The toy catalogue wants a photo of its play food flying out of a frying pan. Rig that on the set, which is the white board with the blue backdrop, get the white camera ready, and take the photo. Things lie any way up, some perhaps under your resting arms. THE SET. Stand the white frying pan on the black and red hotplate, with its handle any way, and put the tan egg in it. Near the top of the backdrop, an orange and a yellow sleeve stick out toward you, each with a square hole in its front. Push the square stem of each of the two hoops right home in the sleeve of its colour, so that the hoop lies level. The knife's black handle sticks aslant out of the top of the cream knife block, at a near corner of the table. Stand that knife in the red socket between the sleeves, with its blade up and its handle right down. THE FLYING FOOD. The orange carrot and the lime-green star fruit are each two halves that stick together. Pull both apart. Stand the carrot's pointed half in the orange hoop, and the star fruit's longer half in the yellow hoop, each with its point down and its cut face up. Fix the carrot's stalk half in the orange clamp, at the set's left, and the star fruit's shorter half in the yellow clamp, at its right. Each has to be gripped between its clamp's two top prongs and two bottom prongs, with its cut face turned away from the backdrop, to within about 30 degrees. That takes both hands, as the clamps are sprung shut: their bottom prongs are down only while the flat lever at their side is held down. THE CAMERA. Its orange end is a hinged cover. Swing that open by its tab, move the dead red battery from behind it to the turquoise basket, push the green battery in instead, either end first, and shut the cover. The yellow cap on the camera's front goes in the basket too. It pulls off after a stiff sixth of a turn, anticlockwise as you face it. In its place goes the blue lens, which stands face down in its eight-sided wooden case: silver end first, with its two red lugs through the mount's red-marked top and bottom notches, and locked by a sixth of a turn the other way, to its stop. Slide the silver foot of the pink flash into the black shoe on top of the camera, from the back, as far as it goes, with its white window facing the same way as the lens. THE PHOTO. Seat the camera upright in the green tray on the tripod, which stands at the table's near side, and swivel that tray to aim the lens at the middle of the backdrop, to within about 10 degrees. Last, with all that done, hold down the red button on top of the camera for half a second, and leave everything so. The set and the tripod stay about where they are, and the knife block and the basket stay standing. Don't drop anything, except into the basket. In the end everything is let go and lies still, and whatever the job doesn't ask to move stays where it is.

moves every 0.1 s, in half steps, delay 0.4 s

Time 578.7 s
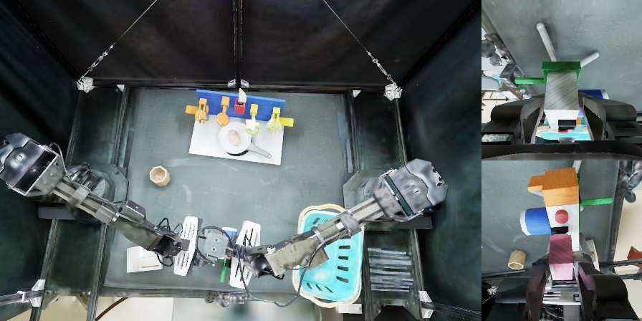C573 R493712247452587511478500402023 L486731249557582491483500401040

R493484489498496507490 L499526519502492508490
R492482494498496507490 L499526519502492508490
R495484495497498505490 L499526519502492508490
R497484495 L499524519501494506490
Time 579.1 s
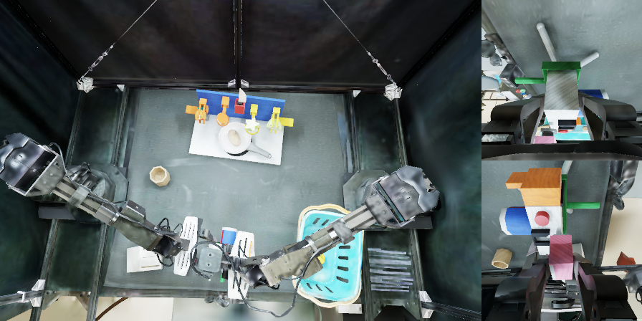C573 R491714242452587510484502401023 L486731249557582491483500401040

R497484495 L501524518501494506490
R495484495 L499526519502494508490
R495484495 L498526517502494508490
R495484495 L499526519502492508490
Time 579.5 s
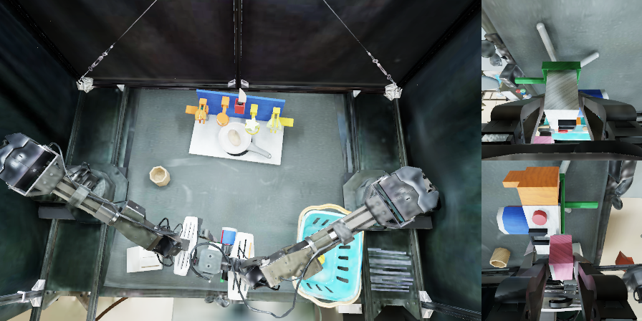C573 R491714242452587509484502401023 L486731249557582491483500401040

R493484498 L499524519501492506490
R495482495497498505490 L499526519502494508490
R495484495 L501524518501494506490
R495482497 L498526517502494508490
R493480496497498505490 L501524518501492506490
R493482496497498505490 L499524519501494506490
R493482496497498505490 L501524518501494506490
R493482498498498507490 L499526519502494508490
R493482498498498507490 L499526519502494508490
R493482498497498505490 L501524518501492506490
R496484499 L499524519501492506490
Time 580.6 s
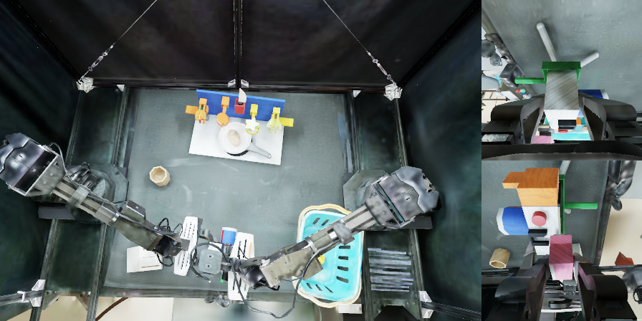C573 R491714242452587509485501401023 L486731249557582491483500401040

R496484499 L499526519502494508490
R495484497 L498524517502494508490
R495482497 L499526519504494507490
R496482499 L501524518501492506490
R493482498 L499526519502494508490
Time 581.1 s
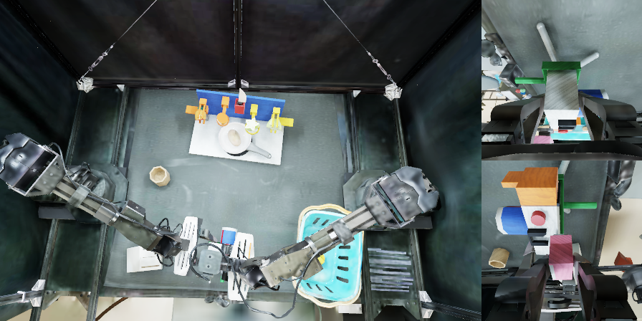C573 R491714242452587509485501401023 L486731249557582491484500401040

R493486498 L499526519502494508490
R493490498 L499524519501494506490
R493494498 L498526517502492508490
R495496497 L501524518501492506490
R496502499 L499524519501494506490
R496502501 L499526519501494506490
R496504501 L501526518504494507490
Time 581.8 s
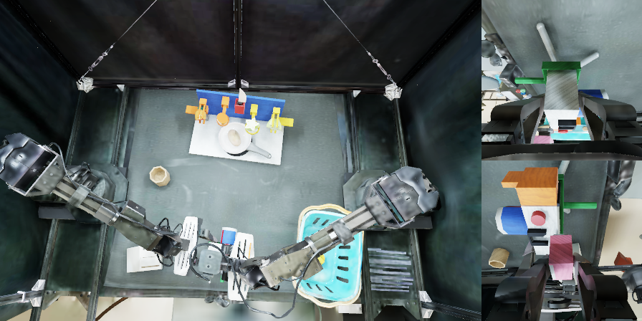C573 R491714241451587508485501401023 L486731249557582491483500401040

R496504501 L499526519504494507490
R498502500 L499526519501494506490
R496502501 L499526519501494506490
L499524519501494506490
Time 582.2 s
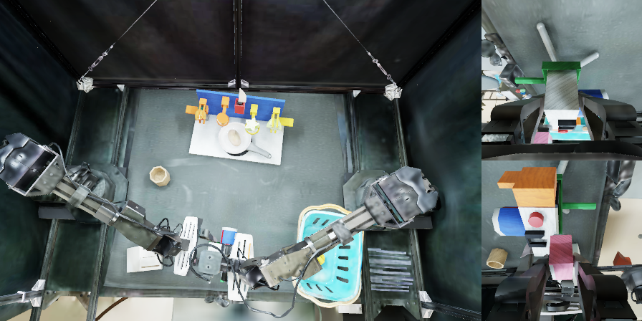C573 R490715241451587508486501401023 L486731249557582491484500401040

R500500500500500500490 L499524519502494508490
R500500500 L499524519502494508490
L499526519502494508490
L499526519501492506490
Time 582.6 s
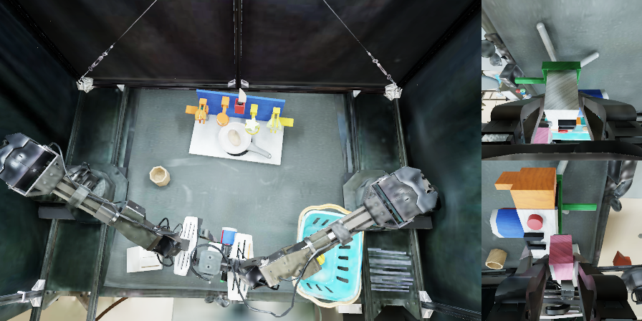C573 R490716241450586508486501401023 L486731249557582491483500401040

R499500504 L501524518501492506490
R500500508 L499524519502494508490
R501498512 L499524519502492508490
R502500514 L499524519501492506490
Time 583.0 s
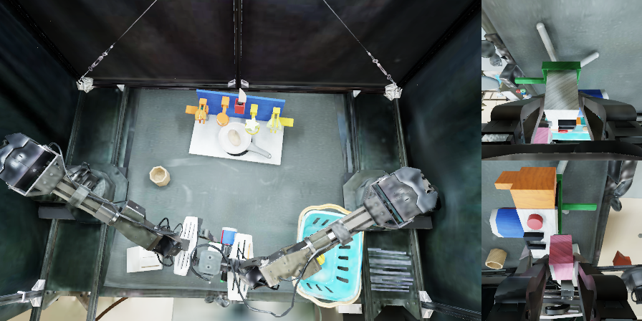C573 R490716241450586508486501401023 L486731249557582491483500401040

R502502516 L499526519502494508490
R503500522 L499526519502494508490
R502498524 L498524517502494508490
R503500528 L499526519502492508490
